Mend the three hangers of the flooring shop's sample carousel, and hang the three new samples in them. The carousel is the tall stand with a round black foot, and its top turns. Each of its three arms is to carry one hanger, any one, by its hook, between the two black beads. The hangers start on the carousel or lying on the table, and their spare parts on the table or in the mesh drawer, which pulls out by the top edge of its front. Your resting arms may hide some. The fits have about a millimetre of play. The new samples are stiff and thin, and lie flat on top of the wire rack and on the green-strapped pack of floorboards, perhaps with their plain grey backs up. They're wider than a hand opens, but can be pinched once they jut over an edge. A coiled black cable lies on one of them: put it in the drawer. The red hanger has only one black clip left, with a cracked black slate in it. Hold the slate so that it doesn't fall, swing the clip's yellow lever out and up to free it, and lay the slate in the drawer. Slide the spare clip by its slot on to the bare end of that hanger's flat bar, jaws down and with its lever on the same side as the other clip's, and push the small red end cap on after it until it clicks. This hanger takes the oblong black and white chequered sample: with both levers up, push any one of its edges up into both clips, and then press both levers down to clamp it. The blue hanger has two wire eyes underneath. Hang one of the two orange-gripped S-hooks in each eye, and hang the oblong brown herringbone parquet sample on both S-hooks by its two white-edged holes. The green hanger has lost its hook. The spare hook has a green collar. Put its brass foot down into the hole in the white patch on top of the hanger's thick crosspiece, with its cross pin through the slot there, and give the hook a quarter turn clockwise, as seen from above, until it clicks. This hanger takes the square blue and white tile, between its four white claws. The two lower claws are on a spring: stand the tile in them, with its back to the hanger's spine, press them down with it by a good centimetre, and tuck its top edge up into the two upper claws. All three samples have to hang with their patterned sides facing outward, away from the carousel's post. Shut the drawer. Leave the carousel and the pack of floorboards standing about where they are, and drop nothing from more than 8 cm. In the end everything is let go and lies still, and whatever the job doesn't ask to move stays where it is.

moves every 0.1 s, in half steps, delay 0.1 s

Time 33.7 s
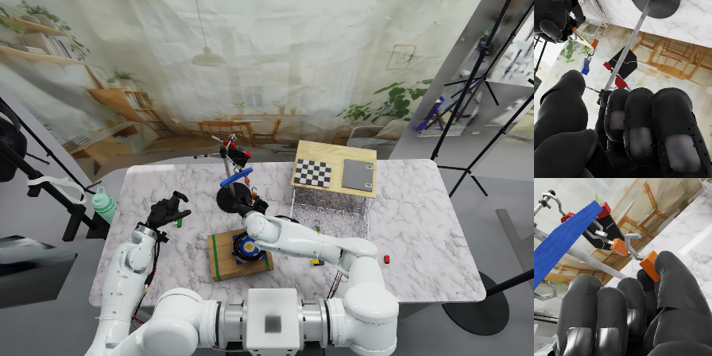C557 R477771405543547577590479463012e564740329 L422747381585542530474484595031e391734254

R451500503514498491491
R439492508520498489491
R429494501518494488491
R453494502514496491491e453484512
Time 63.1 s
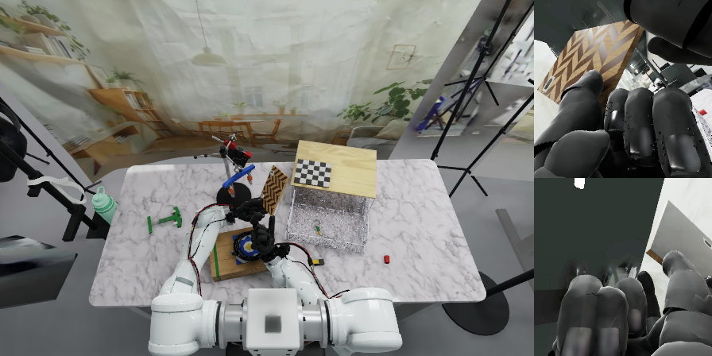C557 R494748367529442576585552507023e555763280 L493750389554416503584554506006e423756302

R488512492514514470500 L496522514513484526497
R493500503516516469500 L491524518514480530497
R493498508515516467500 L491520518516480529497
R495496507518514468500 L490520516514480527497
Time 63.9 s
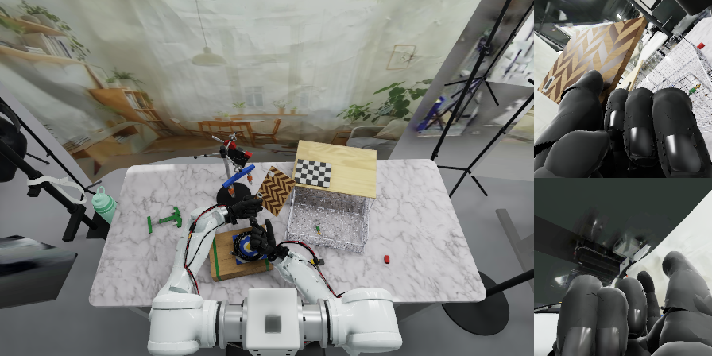C557 R489749367510417555600508494023e562763281 L490760396582443508550577539006e419757294

R493496508522516470500 L481520502514478527497
R493496511520516471500 L479520499514478527497
R493498511520516471500 L477518498514478527497
R493498511523516471500 L476520496516478529497
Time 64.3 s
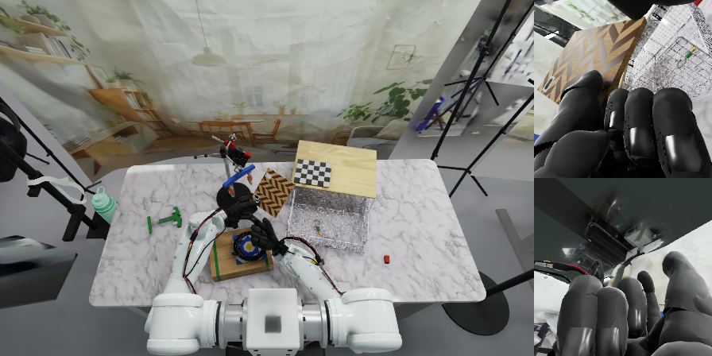C557 R487749369496409541598487482023e566762283 L486765396590459517527580553006e417758287

R493498508523514471500 L475518495517480527497
R493498511523514471500 L472518491516480526497
R493498511523516471500 L472520491514480527497
R493498511524516473500 L472520491516482529497
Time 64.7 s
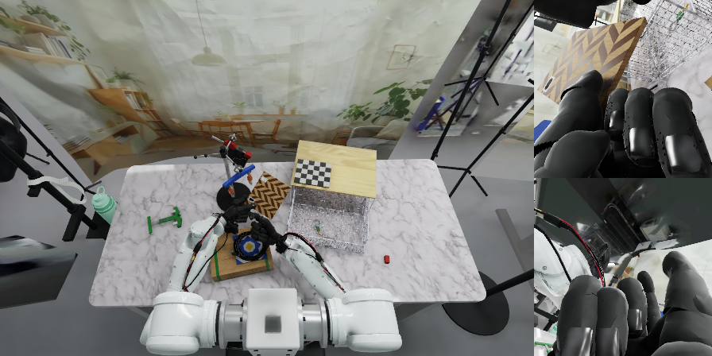C557 R485749371479406527590471468023e569762285 L481769395593475526502576564006e416758279

R493498511524514473500 L472520491516482529497
R492498512524514473500 L472520491514482530497
R492498512525514474500 L474522490514484530497
R490500510525514474500 L474522493515486531497
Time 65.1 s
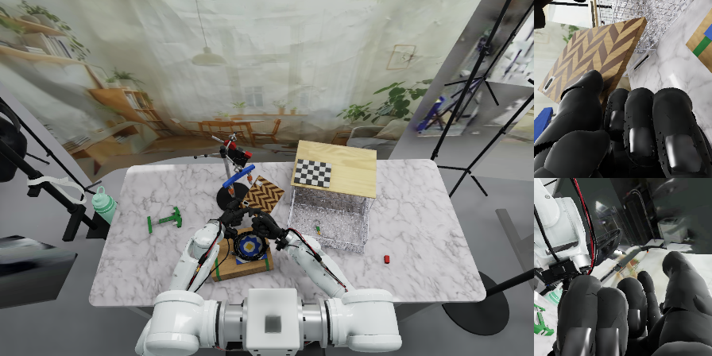C557 R483749373463408513579461452023e572761287 L474773394593492537477566571006e414757273

R490500513525516474500 L475524495515488531497
R490500513525514474500 L476522499515490531497
R490500510525514474500 L476524502514490533497
R492500512525514474500 L478526508512492534497
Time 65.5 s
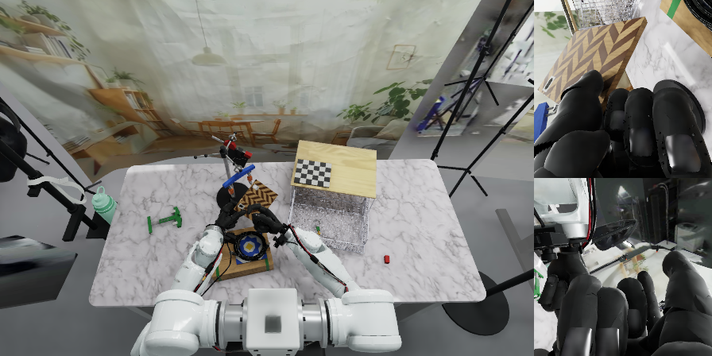C557 R481750376446416502564457436023e574760289 L469778395589509545457550575006e412756270

R489500512527514476500 L479528509511492535497
R490500513527514476500 L480526516511494535497
R490502513527512476500 L482526519511496535497
R490502513527512476500 L483528527509498536497
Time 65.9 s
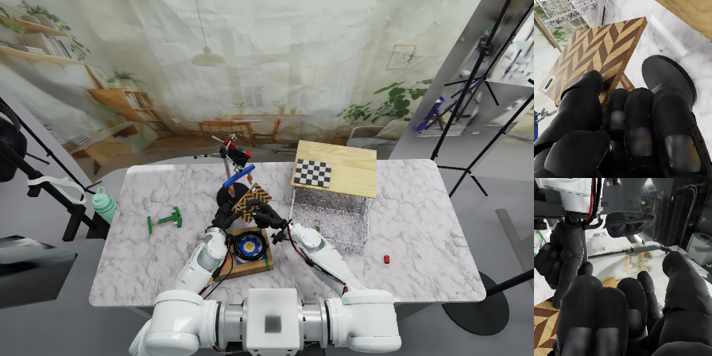C557 R479751378431428493549460422023e576759292 L464784397582528550443532576006e411756273

R490502513527514476500 L487528531509500536497
R490500513527514476500 L486526537507502538497
R489500514527512476500 L487526539506502536497
R490502516527512476500 L478520549506502533497
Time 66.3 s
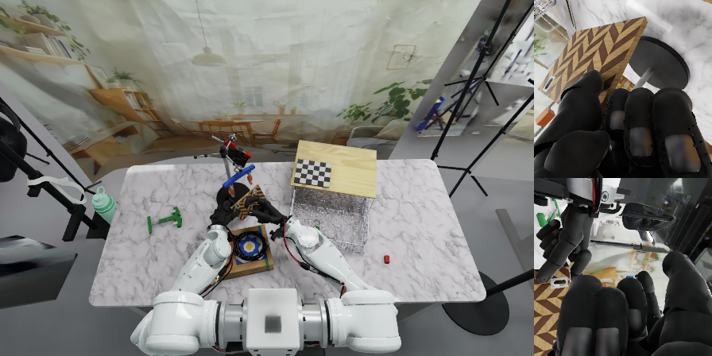C557 R477752382418444488534469411023e577758294 L462790403573547551438512578006e411755280

R490502516528514477500e495500507 L471516557507502531497
R490502516528514477500e494500505 L463502559504500517497
R488500517528514477500 L460490556
R488502517528512477500 L472488535
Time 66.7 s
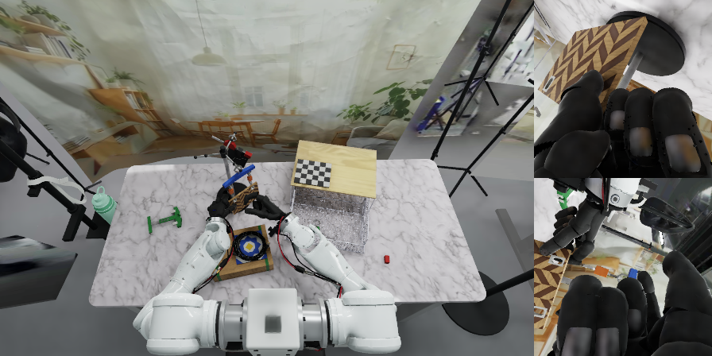C557 R475753385408463487520484403023e576757296 L456793414567555550438503579006e411755288

R486502514528512477500 L484490515
R485502517528514477500 L497496503
R485502517528512477500 L497496503
R487502519528512477500 L497496503
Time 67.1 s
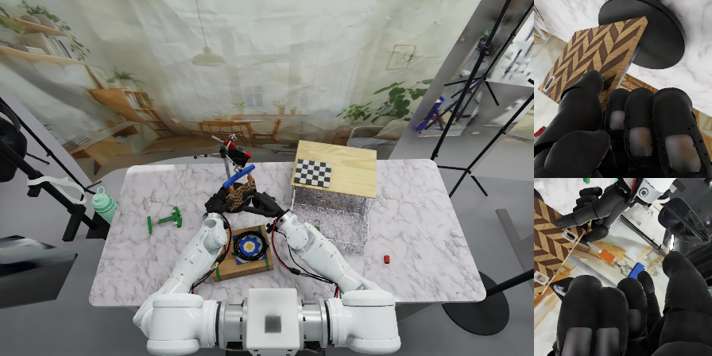C557 R473754389402482491509503400023e576757299 L454792415566555551438502578006e411754290

R488504520528514477500 L497496503
R487504519528514480500 L497496503
R485504517528512480500
R485506520528512477500
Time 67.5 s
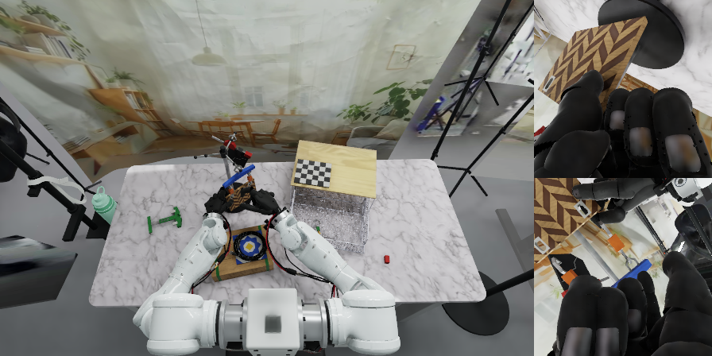C557 R471755393400500499501523403023e574756302 L454792416566555551438502578006e411754290

R486506521529514479500
R486506521530514480500
R485508520529514479500
R485506520526512481500
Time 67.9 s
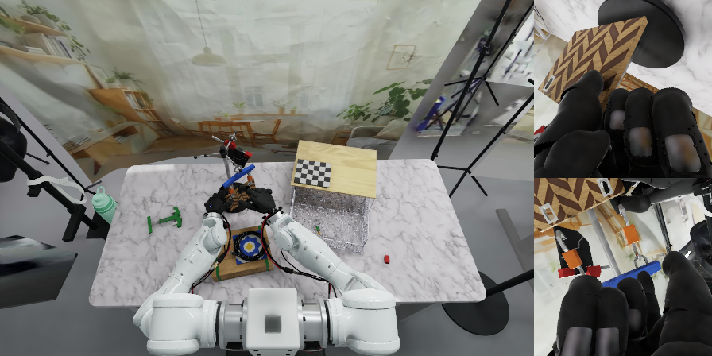C557 R469756398402515512496544410023e571756305 L454792416566555551438502578006e411754290

R487504516521510485500
R491504515518508488500
R493502508509504492500
R493504508509504492500
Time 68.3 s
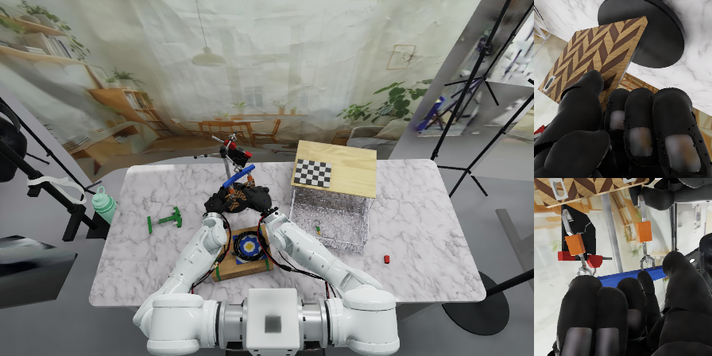C557 R467757401404521520495556417023e568755308 L454791416566555551438502578006e411754290

R492502509515506490500
R492504512517508489500
R493504511512506490500
R494502505506502495500
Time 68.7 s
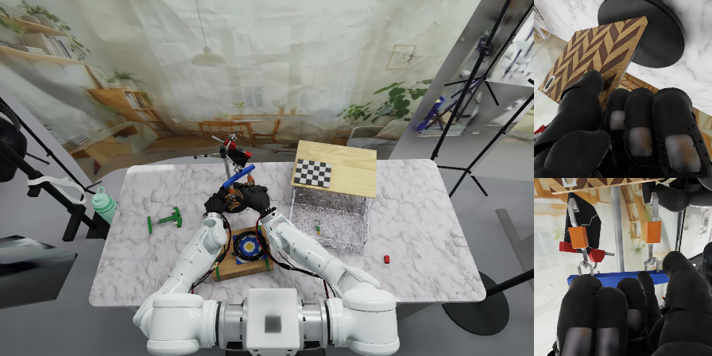C557 R466758403407526527496564423023e567755309 L454791416566555551438502578006e411754290

hold
hold
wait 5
L500486497500500503497
L499472493498500504497
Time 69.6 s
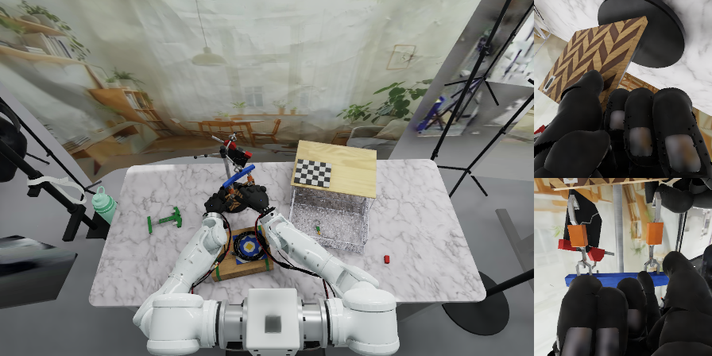C557 R466758403407526527496565424023e566754310 L454790416565555552437501578006e410754290

L500466490497500503497
L497468490497500503497
L497468490495500504497
L498468488
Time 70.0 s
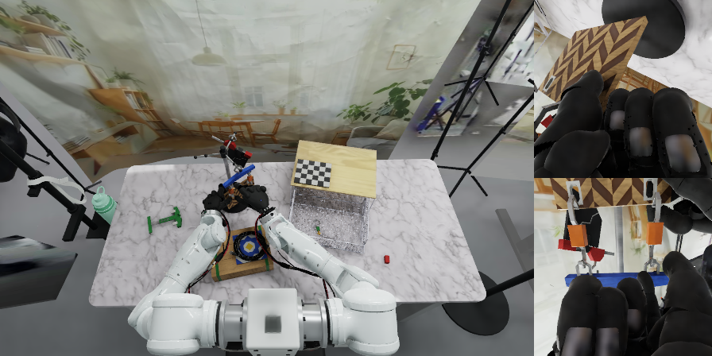C557 R466758403407526527496565424023e566754310 L453783414564558551437502578006e407752289

L501480494
L500496497
L500506497
L500506497
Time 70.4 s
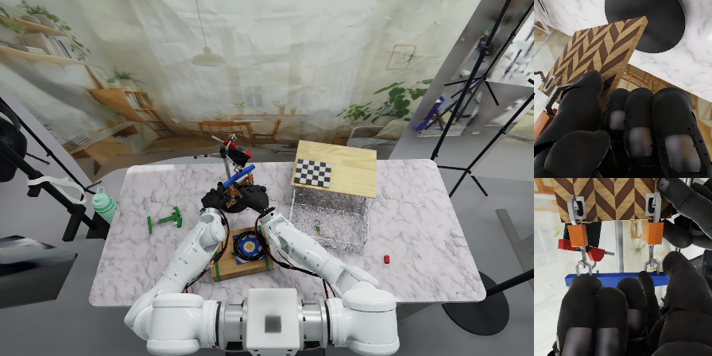C557 R466758403407526527496565424023e566754310 L453780414564558551437501578006e406751289

L500506497
L500506497
L500504497
hold
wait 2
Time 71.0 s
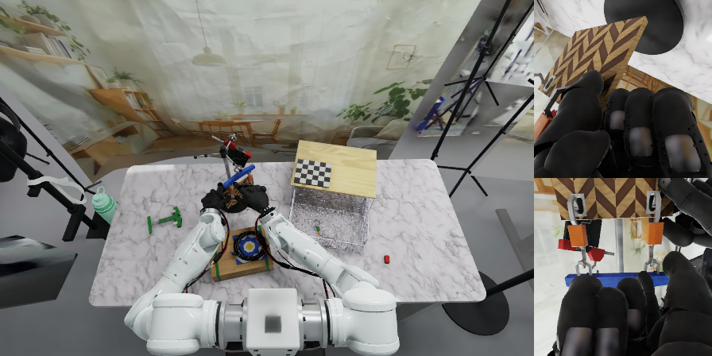C557 R466758403407526527496565424023e566754310 L453781413564558550437502578006e406751289

hold
L506500495
L510500490
L513500484
L513502484
L511502491
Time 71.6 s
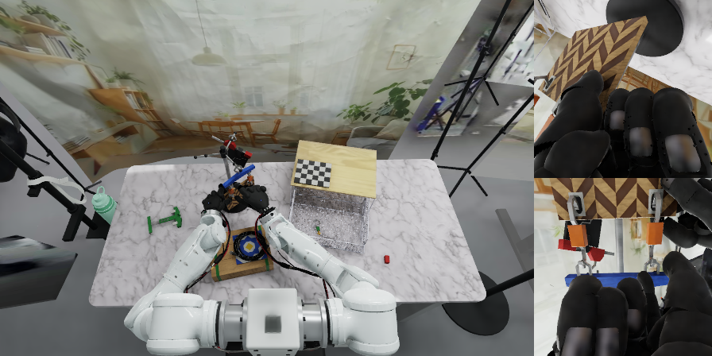C557 R466758403407526527496565424023e566754310 L455781411564558550437502578006e406751288

L509502492
L511502491
L511502491
L506508495
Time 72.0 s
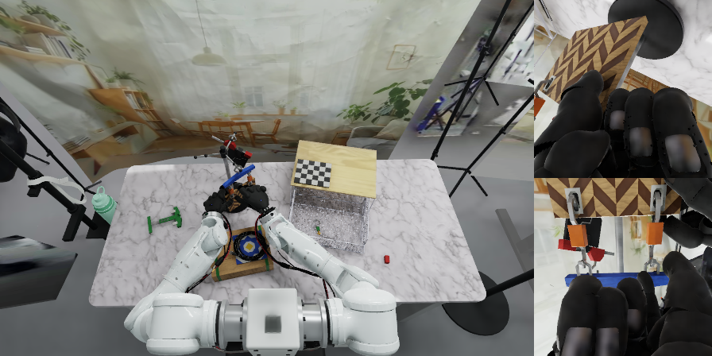C557 R466758403407526527496565424023e566754310 L456781409564559550437502578006e406752287

L503512500
L503512500
L503506500
hold
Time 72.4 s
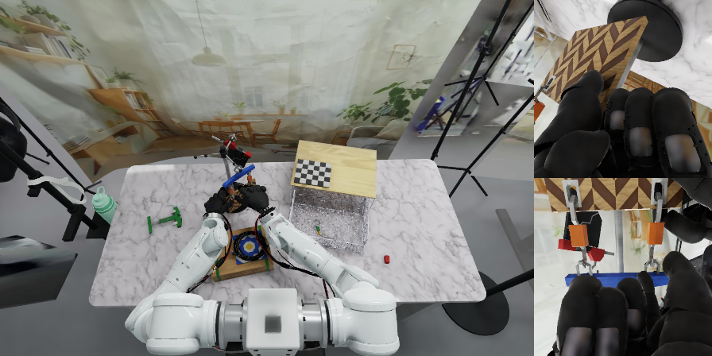C557 R466758403407526527496565424023e568754309 L456783409564558550437502578006e406752286

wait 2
R528494487494510489506 L503500500501500502523
R555490476489520480506 L502500499500500503523
R541488477493512488500 L502500499500500500513
R534488478494510489500 L484480487
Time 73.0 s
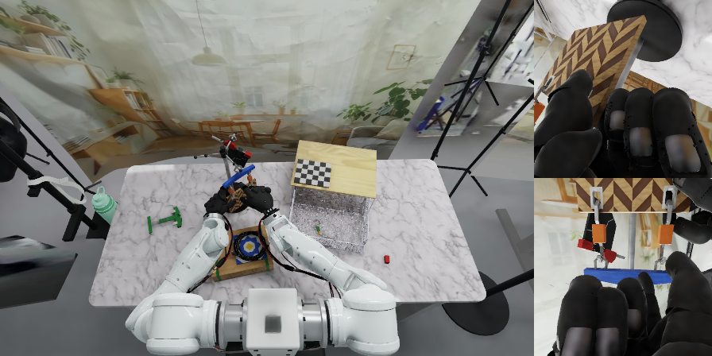C557 R473756401413536534495562421028e574754307 L456783409563559550437501578023e405751286

R546492478490518482500 L463460473498500501500
R541492477493514485500 L460462476
R542492476491516486500 L463456483496506508508
R556498477485522481500 L461448487493512513508
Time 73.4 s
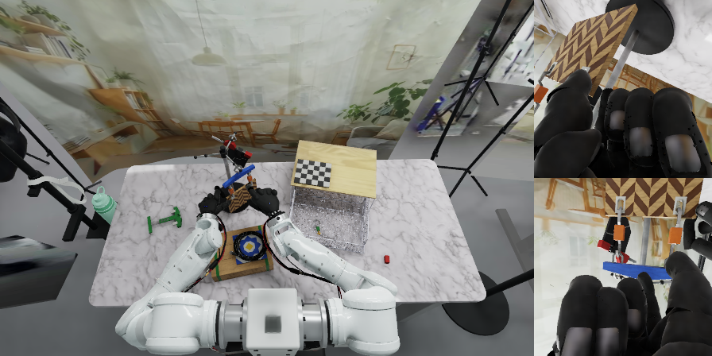C557 R482756398423548542491557418028e580753304 L451776404564561547439502579027e399747283

R536496481490512490500 L469454497499508511500
R531496485492512491507 L473450504497510513511
R546506486487518487507 L473446504490516519511
R530500489491512492500e504504486 L472446510497510515505
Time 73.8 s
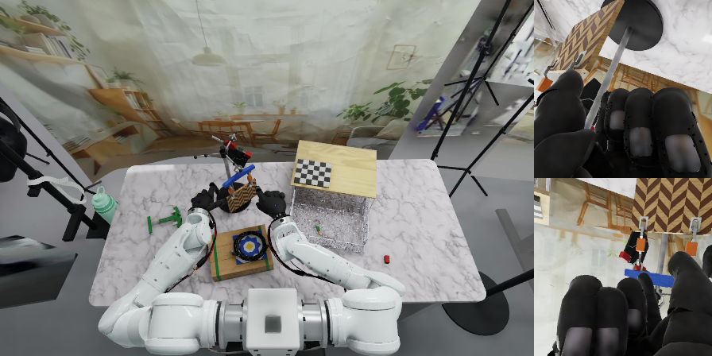C557 R491756394434559546486551415033e585751303 L445767404561569538447501585039e391739285

R529502492492512493500e496510480 L475444510497510515505
R541512490487520493500 L475444505490516519505
R533508494489514493500 L476444512497512515500
R538512493488516492500 L480452511497510513514
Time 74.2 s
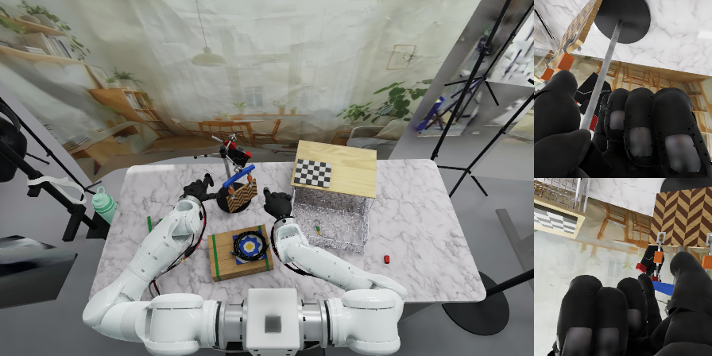C557 R498758393442566548479546413033e585752301 L440756406557577530454499589043e385729290

R556518493483526488500e484516477 L482458507493510513514
R551520492482524491510e474526467 L473438514491512520511
R542524494483522495510 L473432517489516524506
R550530498482524494505 L474430521492514522515
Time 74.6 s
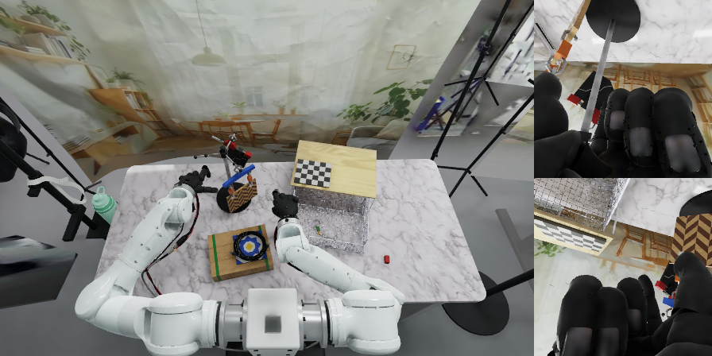C557 R508762392456575549468538413042e582755298 L437747407549586517464502593060e383723295

R557532500479528494500e465522477 L478442520492512519513
R558536505479530494500e453528471 L482448519490512519512
R558546502476532496500 L485446523490514519508
R552542504479528496508 L487448526490514519514
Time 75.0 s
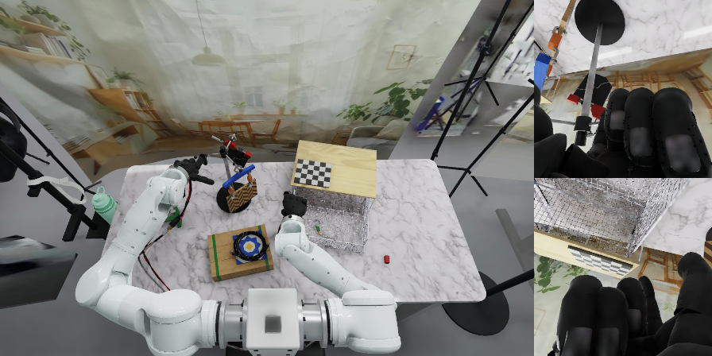C557 R520769392470584545451527417043e575758295 L433737410537593505474505596079e384717305

R545536507485524497508e461514487 L489454524488512517511
R547540511482524497500e452516485 L493458529485514520505
R552552507477528498500 L494460533483518524500
R538534505486520499500 L497472525490512516500
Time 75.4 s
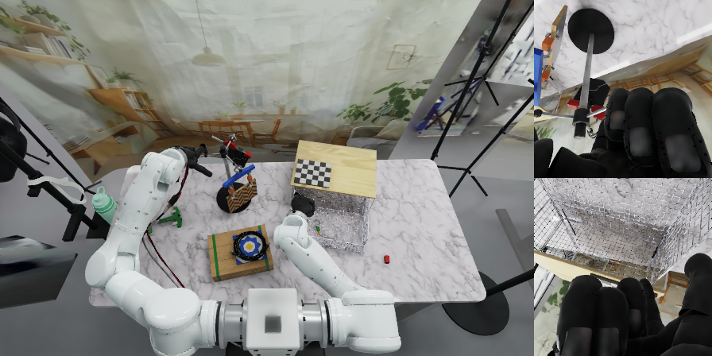C557 R530778393480590538437518424050e567760294 L431729415522597490484513598089e390713316

R535532508486518499500e461508496 L497480525490510513500
R544542510482524497500e446508500 L494488528482514519500
R535540505484520500500 L502486524489512514500
R535540508484518500500 L500498526490510513500
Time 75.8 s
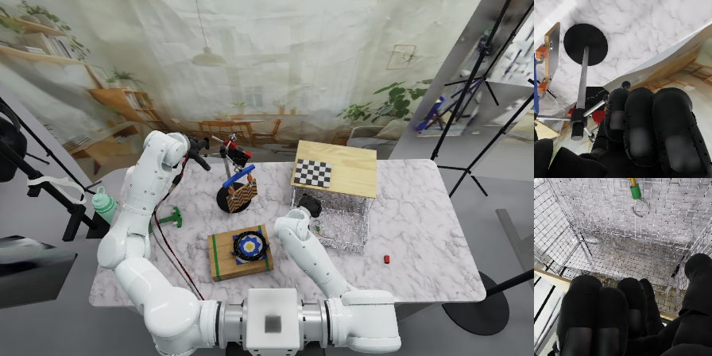C557 R537785395486594531428512432050e560761295 L431726420510598481492520598089e397708327

R544546513480522498500 L494516531484514518500
R539536513485520497500e452498511 L499514524486510514500
R537536514485518497500e445496511 L496526514495502507500
R539552510479522499500 L491546508e491504492
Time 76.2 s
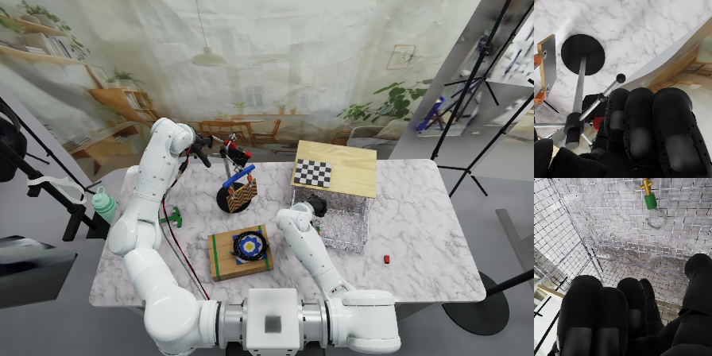C557 R544792398491597522420506441050e554760299 L431729425500597474496526596089e402705332

R539542510483518498500 L491548502e487506490
R536538512483518498500 L490526490
R543546514479522496500e461478544 L496508485
R537538514485518497500e459480536 L499504486
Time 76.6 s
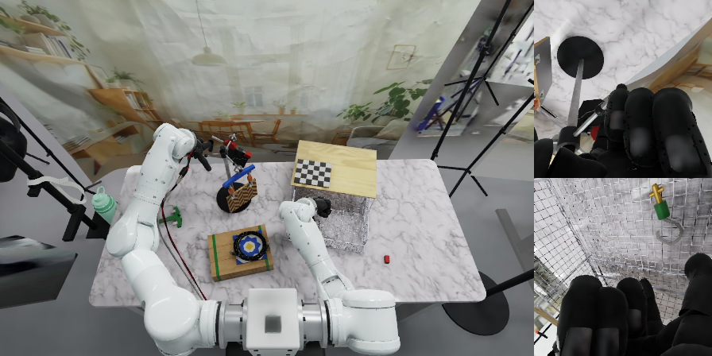C557 R553801400497599510412502452050e549757305 L430735424499596473496527596089e401706331

R513522503491508502500 L497502484
R504506499 L498500481
L496500480
L496500480
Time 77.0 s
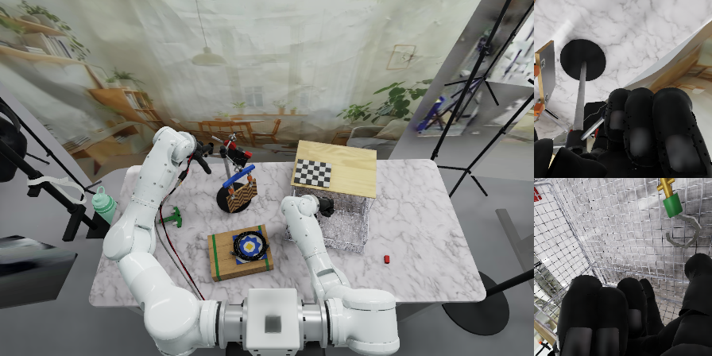C557 R554803401497600506411500455050e545755308 L430735420499596474496526596089e398707329

Re481500495 L499502480500502500500
Re479500494 L501502479
R497504497 L504504479e483492485
R502502499 L505504478e484490487
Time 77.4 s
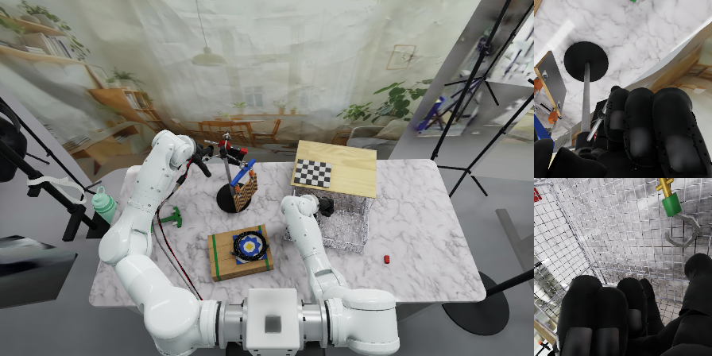C557 R554804401496600506410499455050e543755308 L431735417500597474497526596089e396707326

L505502481
L508502481
L510504481
L512504483
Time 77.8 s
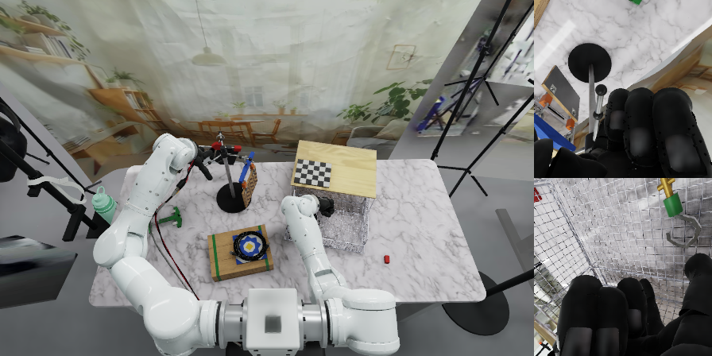C557 R554804401497600506410500455050e543755308 L433735413499597474497526597089e394706325

L513504484497502500500
Re487500497 L516504485
Re486500496 L517504486
L517504486
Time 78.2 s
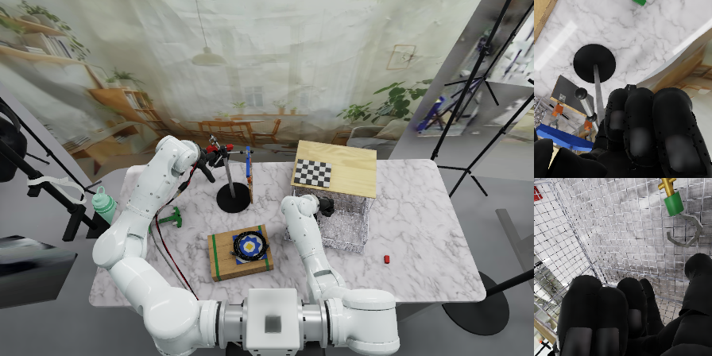C557 R554804401496600506411499455050e542755308 L436735411500596474498526596089e393706324

L515504490e496490498
L515504493e496488498
L511504494500502503500
L512502496
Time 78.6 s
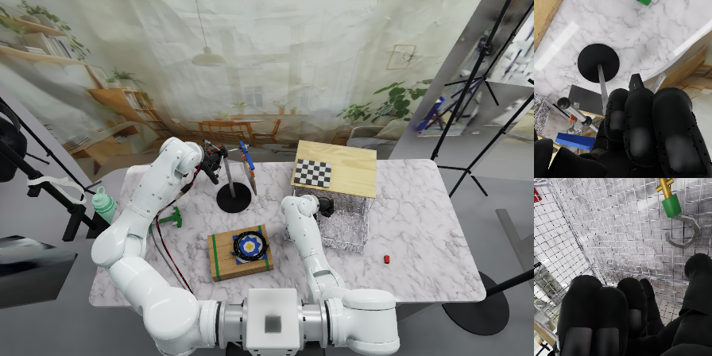C557 R554804401496600506410500455050e541755308 L439735410499596473498527596089e393705324

L515502496
L514500499
L509500498
L504500499
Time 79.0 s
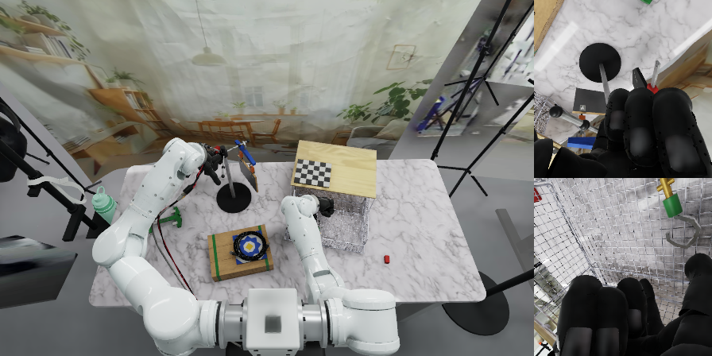C557 R554804401496600506410500455050e541755307 L441736409499596473499527596089e394705325

hold
hold
hold
hold
